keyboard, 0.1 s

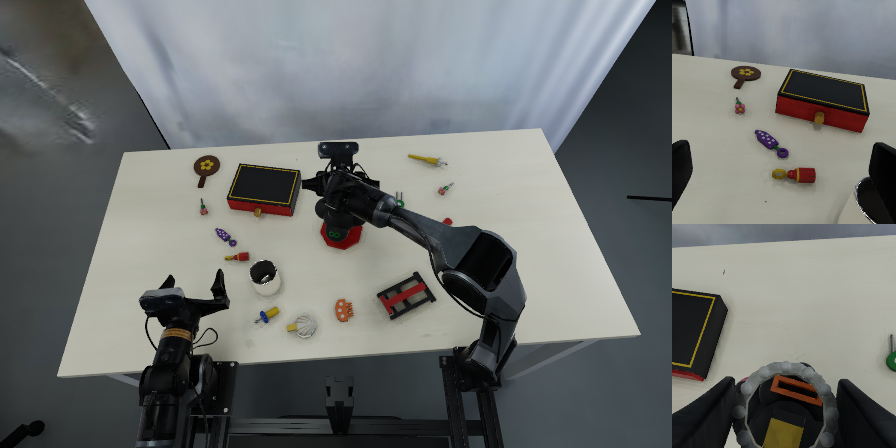R 0 700 547, -3 74 67, 100 4 0, 55. L -308 746 327, -5 24 97, 99 -10 8, 100. Camera 934, -1 85 53, 100 1 0

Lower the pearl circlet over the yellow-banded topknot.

R> a1 f2 s2 x13
